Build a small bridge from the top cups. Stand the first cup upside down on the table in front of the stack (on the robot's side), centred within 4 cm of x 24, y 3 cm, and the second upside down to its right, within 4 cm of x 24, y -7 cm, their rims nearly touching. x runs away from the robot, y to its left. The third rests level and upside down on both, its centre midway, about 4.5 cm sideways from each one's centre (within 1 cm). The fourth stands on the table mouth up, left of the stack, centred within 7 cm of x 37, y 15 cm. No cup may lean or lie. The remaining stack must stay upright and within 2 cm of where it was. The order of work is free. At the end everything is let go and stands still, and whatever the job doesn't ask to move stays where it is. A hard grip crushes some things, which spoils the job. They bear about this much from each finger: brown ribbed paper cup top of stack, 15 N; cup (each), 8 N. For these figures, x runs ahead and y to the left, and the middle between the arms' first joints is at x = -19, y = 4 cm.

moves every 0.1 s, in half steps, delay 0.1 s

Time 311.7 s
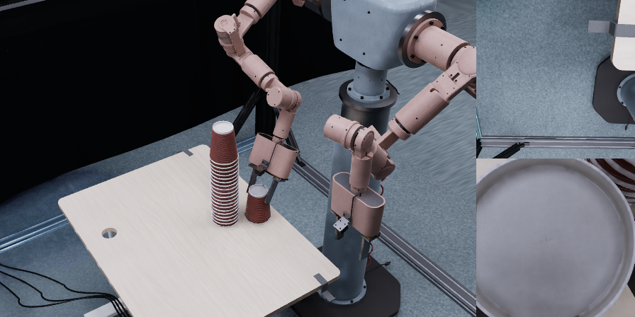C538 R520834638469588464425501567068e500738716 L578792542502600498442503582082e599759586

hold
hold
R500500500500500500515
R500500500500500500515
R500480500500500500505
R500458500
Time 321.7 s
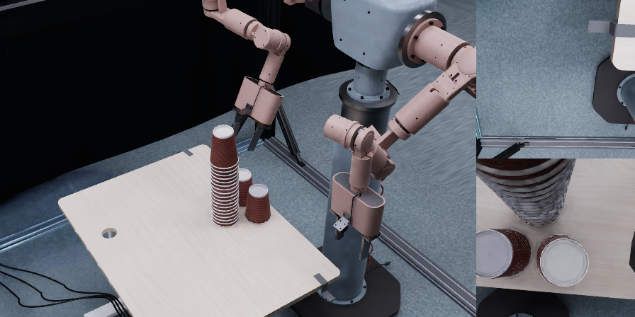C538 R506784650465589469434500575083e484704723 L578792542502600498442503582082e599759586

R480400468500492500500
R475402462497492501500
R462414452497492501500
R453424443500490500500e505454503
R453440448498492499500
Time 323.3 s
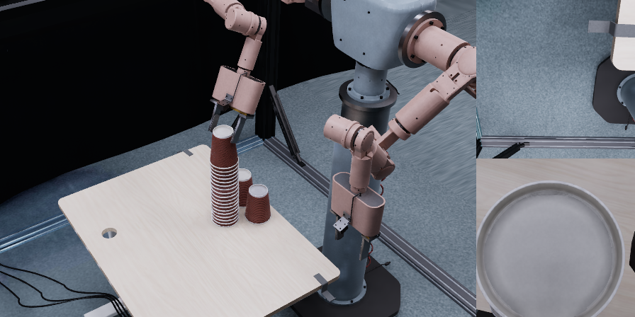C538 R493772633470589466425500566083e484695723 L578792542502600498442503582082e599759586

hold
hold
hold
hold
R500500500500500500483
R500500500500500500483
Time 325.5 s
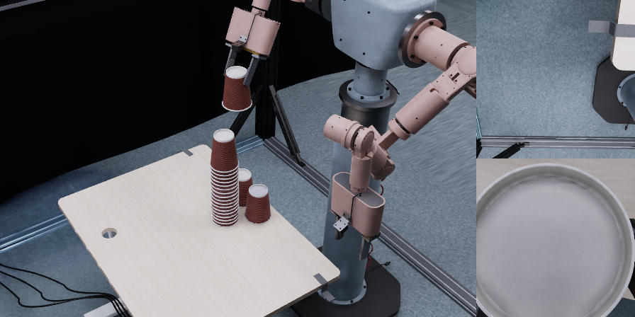C538 R505729654470589466425500566068e484669733 L578792542502600498442503582082e599759586

R536446573
R532452561
R517474533
R503492509
hold
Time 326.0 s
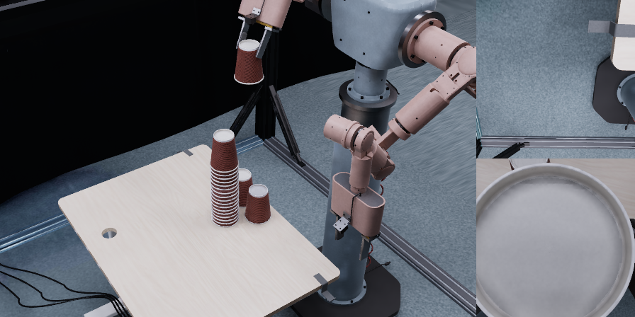C538 R511719667469588465424500566068e485660740 L578792542502600498442503582082e599759586

hold
hold
R495518492501504498500e498508492
R490570472502514497500e497532467
R487638451504524493500e498566437
R489696443506528494500e504594417
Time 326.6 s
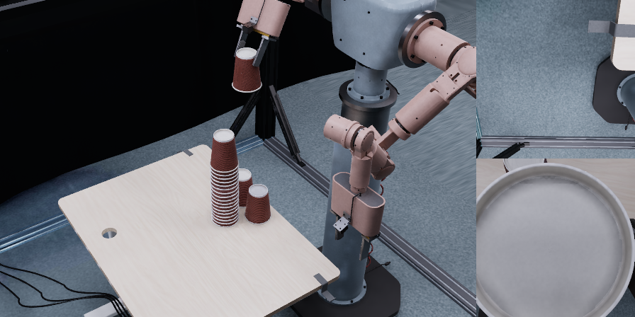C538 R509729663468589468430501572068e485666735 L578792542502600498442503582082e599759586

R498732448508526498500e514614409
R512744460505518503500e526624409
R526732471501510506500e536622419
R537702484498502506500e541610434
R543652490e540586450
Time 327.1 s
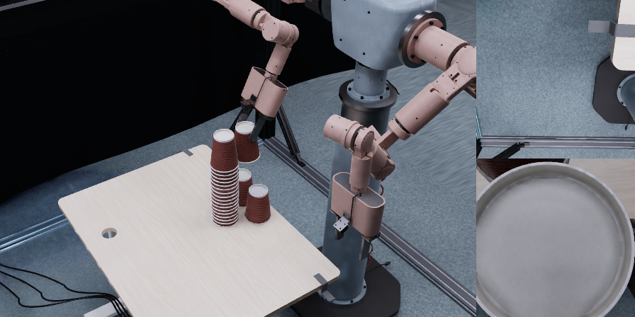C538 R510786651462589476446500584068e490692715 L578792542502600498442503582082e599759586

R535592494499496502500e528554468
R517536497e513522487
R504508501
hold
hold
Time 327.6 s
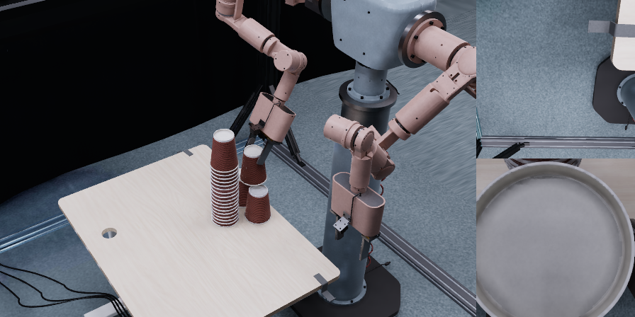C538 R516803650462589475445500584068e495704709 L578792542502600498442503582082e599759586

hold
R494506494
R488512490
R490516493
R495516497e495534508
R498510499500498500516e496528507
R501506503500500500516
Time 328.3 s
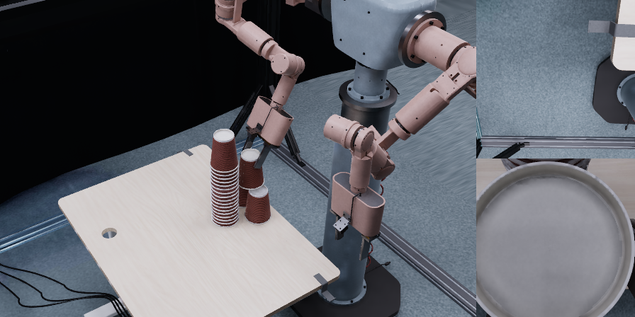C538 R514805648461588474445500583072e494706710 L578792542502600498442503582082e599759586

R499500502500500500506
hold
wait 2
R500480500
R500460500
R491434511
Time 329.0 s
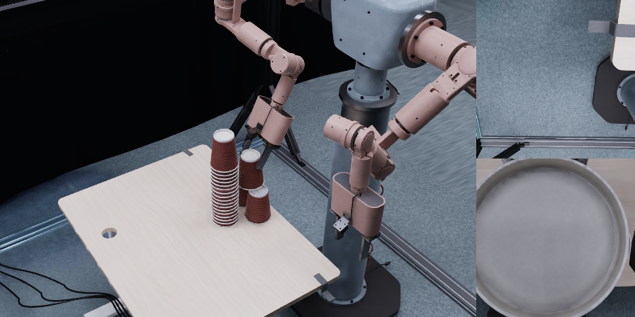C538 R514803648462589474445501584083e492705712 L578792542502600498442503582082e599759586

R482416524e474456529
R465420546e458454549
R452432566
R445438574
R444440575
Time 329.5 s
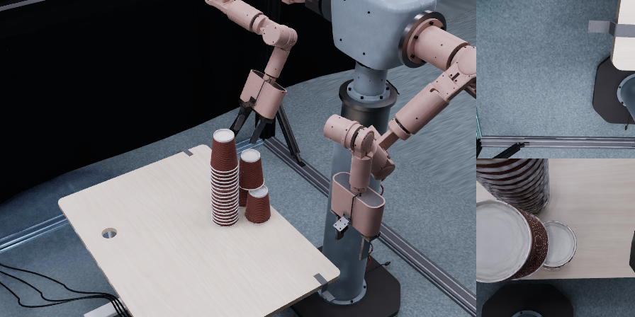C538 R506784662462589474445500583083e484692724 L578792542502600498442503582082e599759586

R444438575
R445440574e470430593
R444438575e498366594
R446436572
R447440566
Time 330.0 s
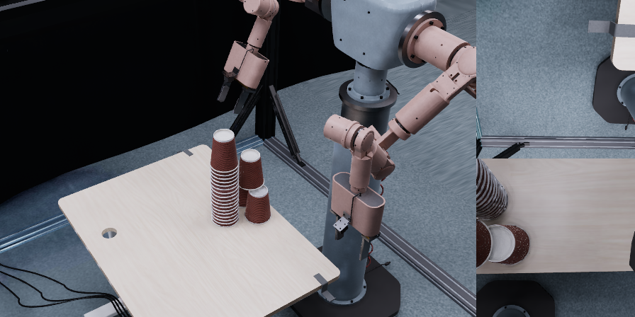C538 R494770681464590474444501583083e482667744 L578792542502600498442503582082e599759586

R448442554498502506500
R469464530
R487482506
R498496499e492506505
Re480514509
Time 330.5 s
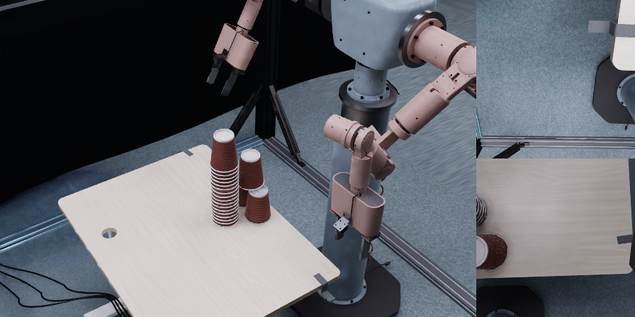C538 R487762688460588474446500584083e501636751 L578792542502600498442503582082e599759586

Re484512506
Re487510506
Re487510506
L498502499e500500500
L488504497499502502500e503502499
Re493504503 L477506495498502506500e506504499
